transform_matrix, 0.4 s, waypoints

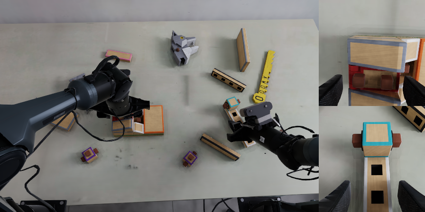R 277 -278 41, 65 23 -73, 32 -95 -2, 53. L 288 92 83, 11 4 -99, 3 -100 -4, 72. Camera 4 0 717, 44 -3 -90, -2 -100 2
right matrix: 0.690 0.323 0.647 0.277 0.223 -0.946 0.234 -0.278 0.688 -0.018 -0.725 0.041; gripper: 0.053
left matrix: 0.994 0.035 0.106 0.288 0.031 -0.999 0.040 0.092 0.107 -0.037 -0.994 0.083; gripper: 0.072

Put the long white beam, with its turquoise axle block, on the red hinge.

right matrix: 0.662 0.329 0.674 0.300 0.226 -0.944 0.238 -0.272 0.715 -0.005 -0.700 0.029; gripper: 0.054
left matrix: 0.994 0.035 0.107 0.287 0.031 -0.999 0.039 0.092 0.108 -0.035 -0.994 0.084; gripper: 0.071
